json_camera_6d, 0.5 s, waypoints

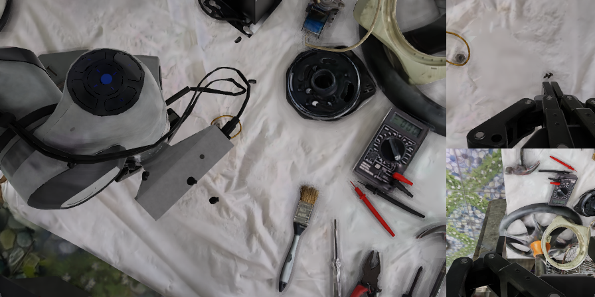R 299 146 481, 20 -21 96, -89 -44 9, 88. L -109 11 841, 0 21 98, -71 69 -14, 4. Camera 886, 0 -20 -98
{"right": {"position": [0.299, 0.146, 0.481], "rotation": [-0.403, 0.873, 0.275, -0.893, -0.441, 0.092], "gripper": 0.088}, "left": {"position": [-0.109, 0.011, 0.841], "rotation": [0.700, 0.698, -0.150, -0.714, 0.685, -0.144], "gripper": 0.004}}

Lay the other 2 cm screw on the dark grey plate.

{"right": {"position": [0.299, 0.146, 0.481], "rotation": [-0.403, 0.873, 0.275, -0.893, -0.441, 0.092], "gripper": 0.088}, "left": {"position": [-0.177, -0.030, 0.851], "rotation": [0.214, 0.957, -0.198, -0.977, 0.209, -0.047], "gripper": 0.000}}
